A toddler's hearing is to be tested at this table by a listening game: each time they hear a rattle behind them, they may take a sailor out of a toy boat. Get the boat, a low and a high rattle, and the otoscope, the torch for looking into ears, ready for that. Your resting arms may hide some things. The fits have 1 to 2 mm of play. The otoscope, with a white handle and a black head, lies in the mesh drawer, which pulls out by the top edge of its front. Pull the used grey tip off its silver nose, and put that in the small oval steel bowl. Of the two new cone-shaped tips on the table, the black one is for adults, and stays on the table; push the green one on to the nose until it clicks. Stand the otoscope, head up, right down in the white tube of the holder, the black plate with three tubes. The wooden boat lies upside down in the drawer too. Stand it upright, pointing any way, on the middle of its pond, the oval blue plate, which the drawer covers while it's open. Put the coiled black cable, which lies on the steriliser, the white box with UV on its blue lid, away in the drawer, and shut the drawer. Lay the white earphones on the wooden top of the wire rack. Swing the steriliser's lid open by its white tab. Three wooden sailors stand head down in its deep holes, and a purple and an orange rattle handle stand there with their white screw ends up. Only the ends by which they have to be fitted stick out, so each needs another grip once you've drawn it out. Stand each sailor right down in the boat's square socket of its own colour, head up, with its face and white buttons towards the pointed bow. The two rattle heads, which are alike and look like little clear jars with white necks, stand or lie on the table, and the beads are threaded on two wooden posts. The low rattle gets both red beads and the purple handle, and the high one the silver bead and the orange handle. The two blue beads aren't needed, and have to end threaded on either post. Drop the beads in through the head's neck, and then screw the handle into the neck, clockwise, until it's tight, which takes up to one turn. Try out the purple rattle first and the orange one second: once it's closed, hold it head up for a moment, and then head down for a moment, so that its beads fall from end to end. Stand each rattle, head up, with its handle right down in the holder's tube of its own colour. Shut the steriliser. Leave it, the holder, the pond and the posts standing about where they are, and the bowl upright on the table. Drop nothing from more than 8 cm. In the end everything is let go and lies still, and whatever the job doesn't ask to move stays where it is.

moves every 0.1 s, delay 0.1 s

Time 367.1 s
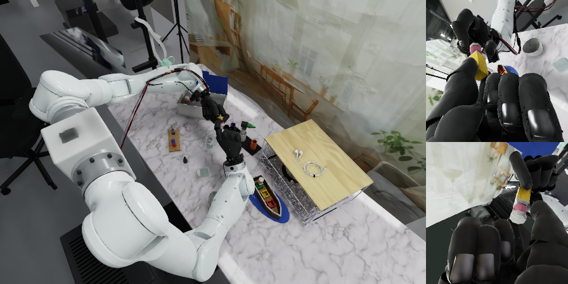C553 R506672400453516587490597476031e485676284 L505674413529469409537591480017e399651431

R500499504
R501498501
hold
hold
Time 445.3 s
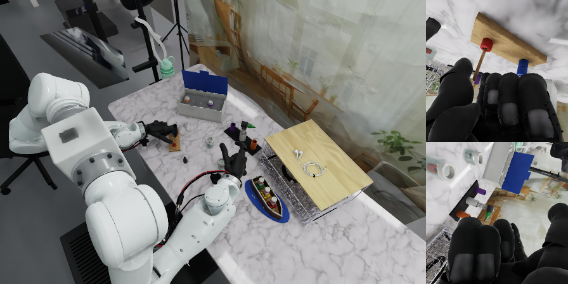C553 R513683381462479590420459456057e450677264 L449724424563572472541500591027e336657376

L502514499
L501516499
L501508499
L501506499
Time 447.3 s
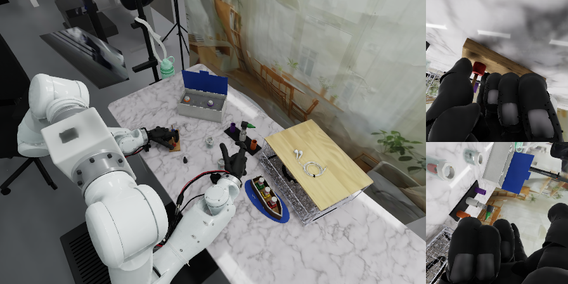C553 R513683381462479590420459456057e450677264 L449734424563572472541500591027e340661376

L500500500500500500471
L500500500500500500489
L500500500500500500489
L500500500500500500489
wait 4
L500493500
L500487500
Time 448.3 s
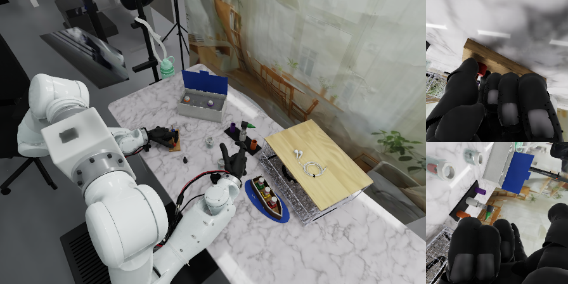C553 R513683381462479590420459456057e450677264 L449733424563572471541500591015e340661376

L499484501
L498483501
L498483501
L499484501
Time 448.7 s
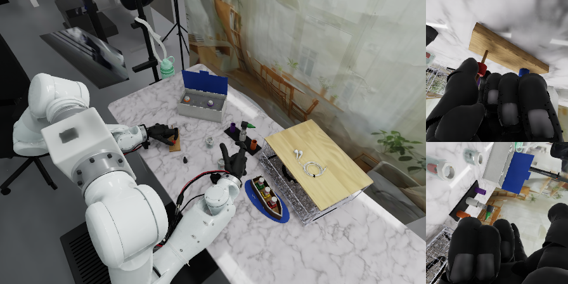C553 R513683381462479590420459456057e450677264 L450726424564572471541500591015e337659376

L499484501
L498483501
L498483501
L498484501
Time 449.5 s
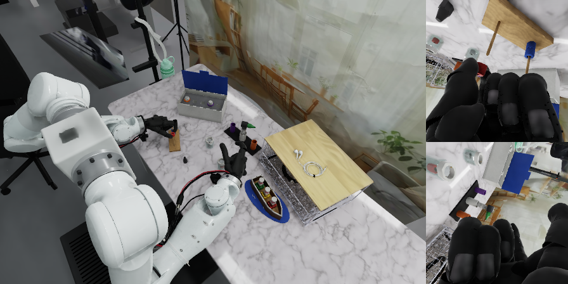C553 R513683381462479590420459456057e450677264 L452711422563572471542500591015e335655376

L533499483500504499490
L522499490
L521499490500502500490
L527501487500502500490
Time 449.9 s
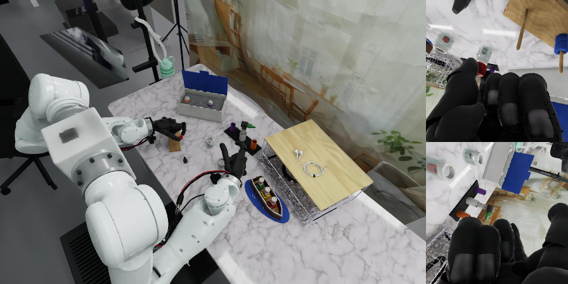C553 R513683381462479590420459456057e450677264 L462711417561572468546500589015e340661379

L534499483500503499490
L523500489
L523499489500502500490
L528501486500503500490
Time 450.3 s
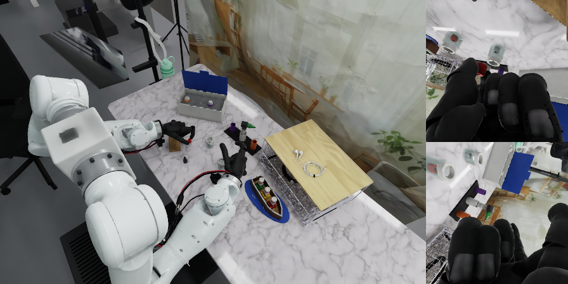C553 R513683381462479590420459456057e450677264 L472711412561572467548500588015e347666380

L534499483500503499490
L523500490
L523499489499502500490
L528501486500503500490
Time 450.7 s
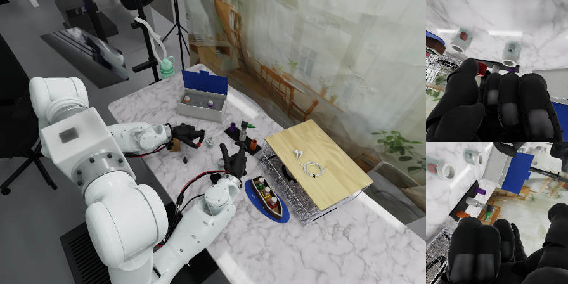C553 R513683381462479590420459456057e450677264 L483711407560572464551500586015e355672380

L533499484500503499490
L522500489
L523500489500502500490
L528502486500503501490
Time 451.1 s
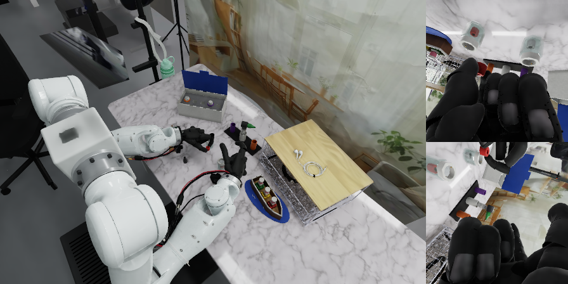C553 R513683381462479590420459456057e450677264 L495712401558572462555500584015e365677381

L532499484500503500490
L522499490
L516505492500502500490
L514511493
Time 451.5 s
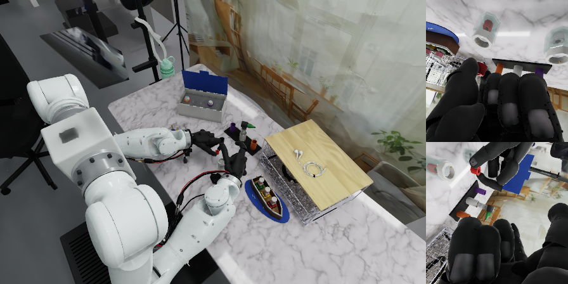C553 R513683381462479590420459456057e450677264 L504712396557572460558500582015e374679381

L514510494
L510507495
L505508498
L502509499
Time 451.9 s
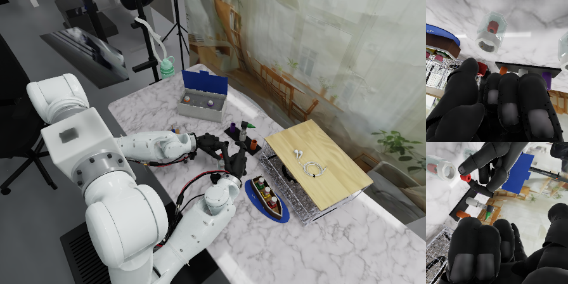C553 R513683381462479590420459456057e450677264 L509716394556572460558500581015e378680380

L501509500
L501508500500501500490
L501508500
L500508501
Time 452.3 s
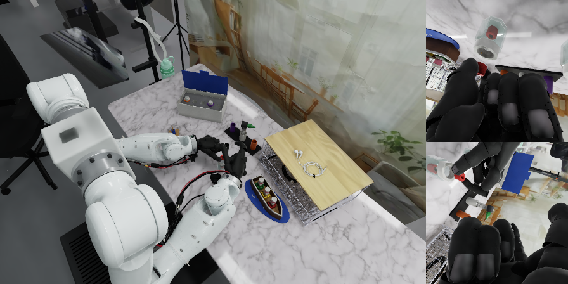C553 R513683381462479590420459456057e450677264 L509719394556572459559500581015e379680380

L500507500
L500504500
hold
hold
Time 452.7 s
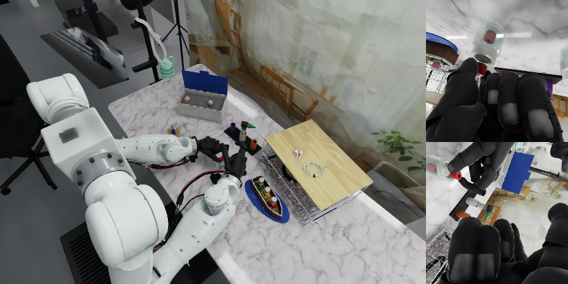C553 R513683381462479590420459456057e450677264 L509721394556572459559500581015e379680379

hold
L500500500500500500519
L500500500500500500519
L500500500500500500510
hold
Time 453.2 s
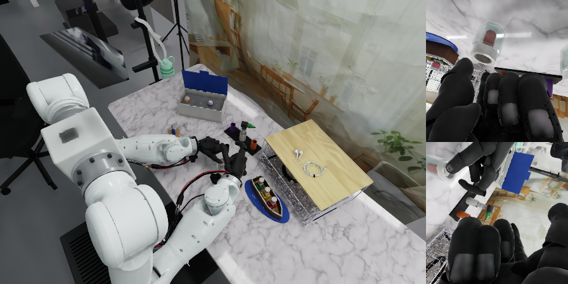C553 R513683381462479590420459456057e450677264 L509721394556572459559500581026e379680379

hold
hold
hold
hold
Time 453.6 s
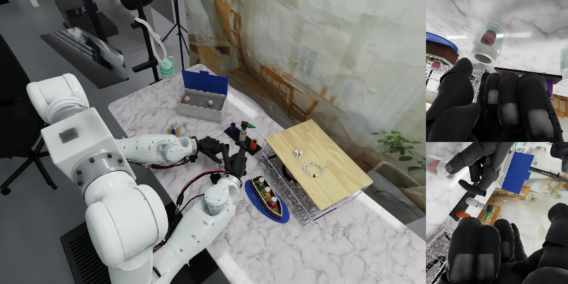C553 R513683381462479590420459456057e450677264 L509721394556572459559500581027e379680380

hold
L500488501
L500476502
L498478518502500502500
L496487532505499505500
L496493531505499505500
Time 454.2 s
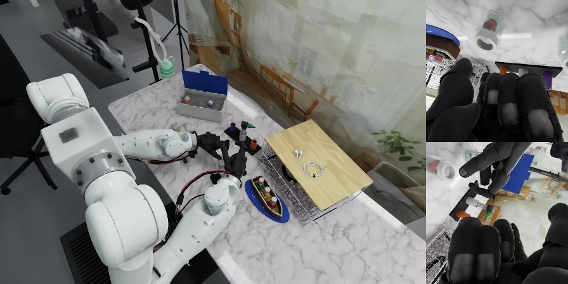C553 R513683381462479590420459456057e450677264 L508714400553575461559500581027e379680383

L497495529504500505500
L495498534505500506500
L496496539506499506500
L495497539506499507500
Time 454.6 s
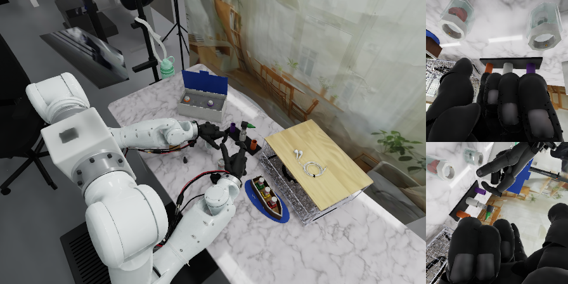C553 R513683381462479590420459456057e450677264 L506713412546582465559501581027e380678391

L495497539506499507500
L495498539506499506500
L495498539506500506500
L495498540505500507500
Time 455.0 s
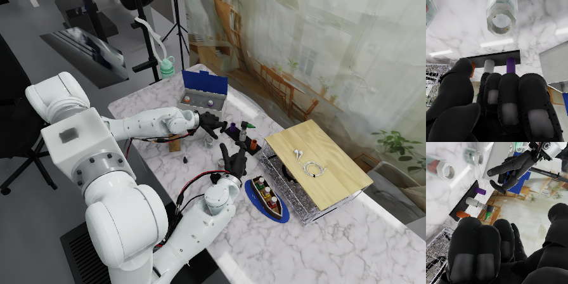C553 R513683381462479590420459456057e450677264 L504712426538588472559500581027e382676398

L495497540505499507500
L495496539506499507500
L495497539506499507500
L495497539506499506500
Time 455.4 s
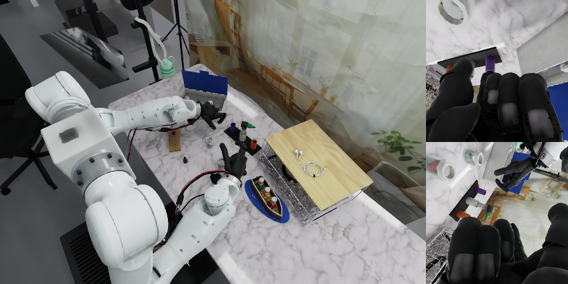C553 R513683381462479590420459456057e450677264 L502711441529593478559501581027e385673406

L495497539506499506500
L494498540505499507500
L494497539505499507500
L494497539506499507500
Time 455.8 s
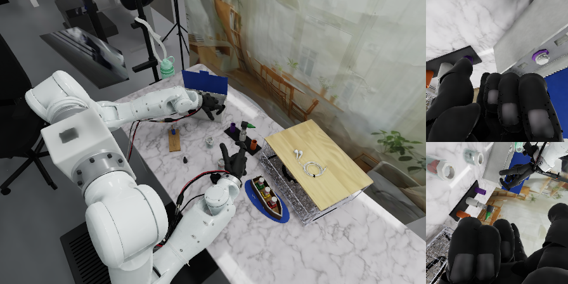C553 R513683381462479590420459456057e450677264 L500711455521597485558501581027e389669412

L495497539506499507500
L495497538505499507500
L495497537505499507500
L495497534505499506500
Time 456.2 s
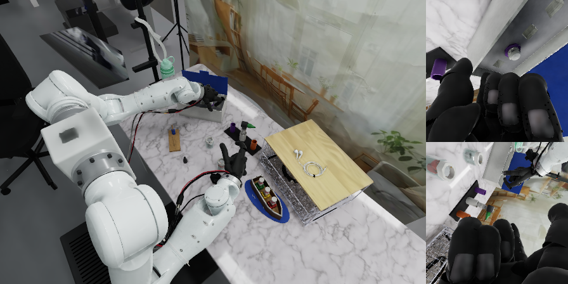C553 R513683381462479590420459456057e450677264 L498710470511599492558500582027e393665418

L495498529504499505500
L495499523503499504500
L497499515502500503500
L498499513502500502500
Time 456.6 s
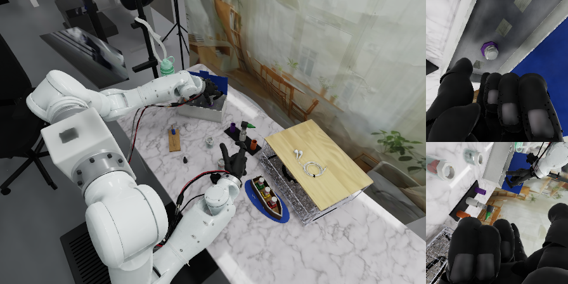C553 R513683381462479590420459456057e450677264 L496710479505600496557500582027e396663421

L497499513502500502500
L497499512
L498499510502499502500
L498499509
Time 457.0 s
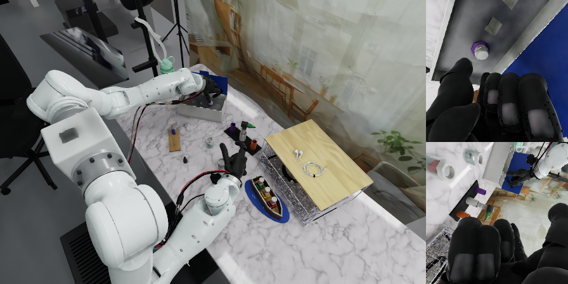C553 R513683381462479590420459456057e450677264 L496709483503600498557500582027e397661422

L498499508501500502500
L498500508
L498499508501500501500
L498500505
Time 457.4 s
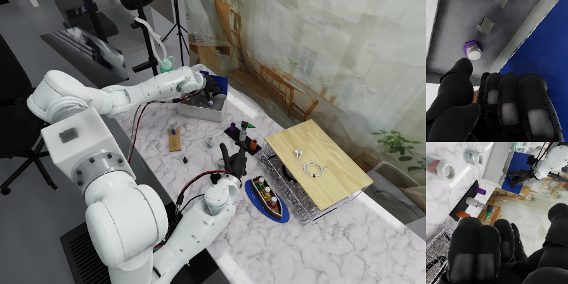C553 R513683381462479590420459456057e450677264 L495709485501600499557500582027e398660423

L499500502
L498500502
L498500502
L499500502
L499500501
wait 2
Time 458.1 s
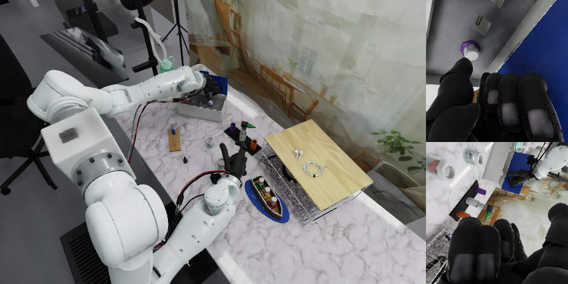C553 R513683381462479590420459456057e450677264 L495709486501600499557500582027e399660423

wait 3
L499509499500499501507
L498516499500499501507
L499516497
L500513497
L501512498
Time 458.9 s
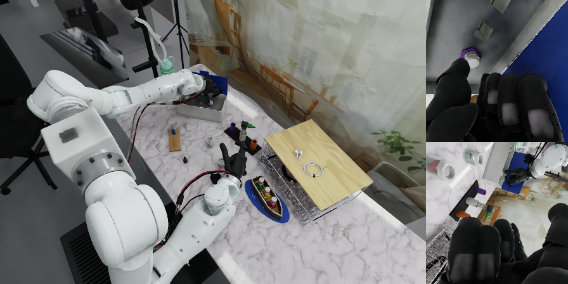C553 R513683381462479590420459456057e450677264 L494713486500600500557500582032e399661422

L501512497
L501507498
L501506498
L501507498
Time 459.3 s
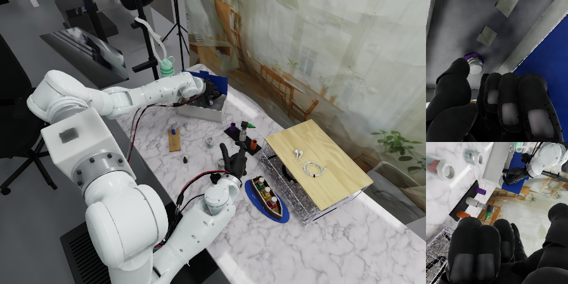C553 R513683381462479590420459456057e450677264 L494717486500600500557500582032e399661421

L501509498
L501509498
L501506498
L501503498
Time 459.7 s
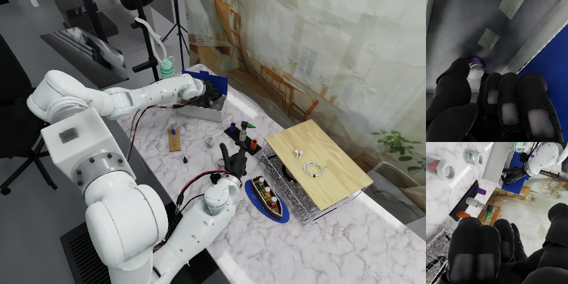C553 R513683381462479590420459456058e450677264 L494720486500600500557500582032e400662421

L501502498
L501502498
hold
hold
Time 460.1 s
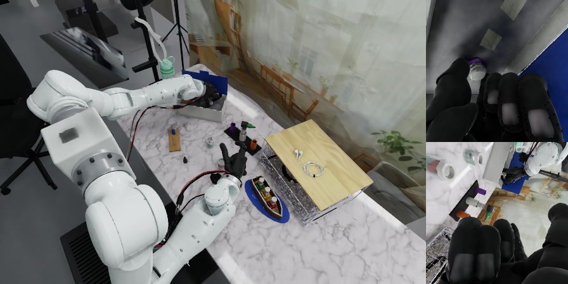C553 R513683381462479590420459456058e450677265 L494720485500600500557500582032e400662421

hold
hold
R497501504499500502473 L500500500500500500466
R494502508498499505473 L500500500500500500466
R491502512497498508491 L500500500500500500482
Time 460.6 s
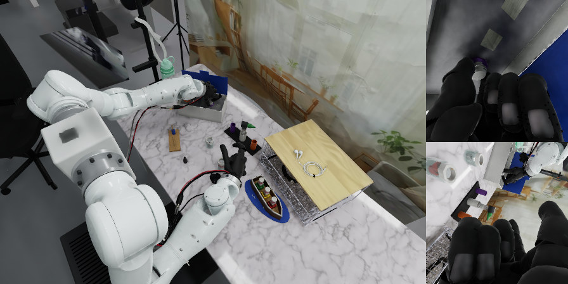C553 R511684382462480590422455457032e450678266 L494720485500600500557500582023e400662421

R491501514497498509500 L500500500500500500482
R491500514498498508500 L500500500500500500482
R492500512498499506500
R496500507499499503500 L500489500
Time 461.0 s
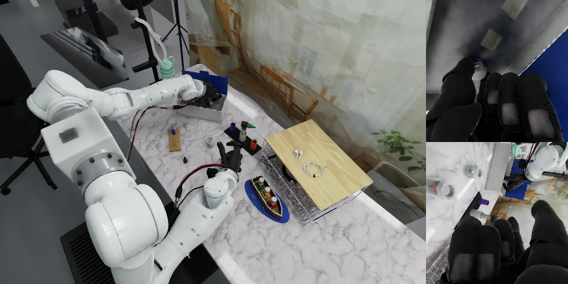C553 R508686387463480591428444458032e451678269 L494720485500600500557500582023e400662421

R498499503 L500478500
L500470502
L500469503
L501468503
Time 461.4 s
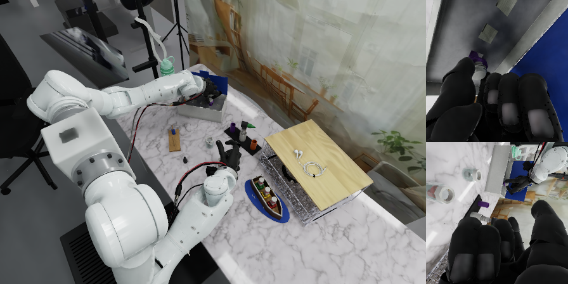C553 R508685388462480590429444458032e451679269 L494713485500600499557501582023e399661422

L501469502
L500467497498500498490
L498465492495500498490
L497471482489499497490
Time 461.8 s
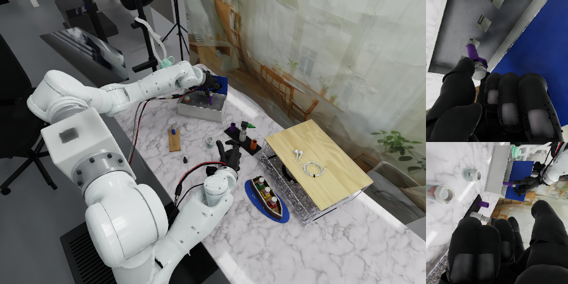C553 R508685388462480590429444458032e451679270 L494699482501600495557504582023e397659424

L497479474484498495490
L496484471483497495490
L496486471483497495490
L497486469483498495490
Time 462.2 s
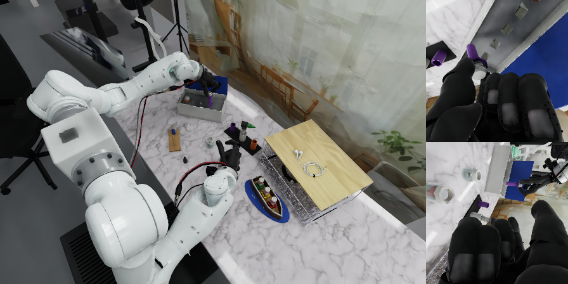C553 R507685388462480590429444458032e451679270 L493692470509595471555520581023e395660423

L496487470482497495490
L497487469482497495490
L498488469483498496490
L499489467483498496490
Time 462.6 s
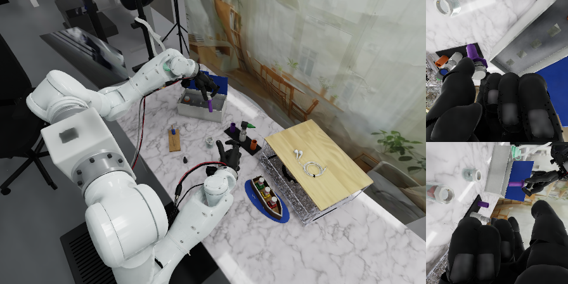C553 R507685388462480590429444458032e451679270 L493688459516585450554535577023e395663421

L499489466482497495490
L500490466482497496490
L500492466482497496490
L500495479490498498490
